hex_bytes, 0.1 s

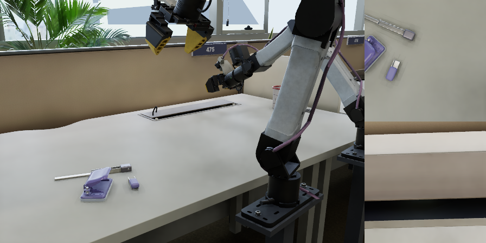R 149 268 1506, -53 48 70, 80 0 60, 94. L -21 58 837, -35 87 34, 72 2 69, 94. Camera 380, 0 27 96, 100 0 0

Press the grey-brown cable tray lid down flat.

done
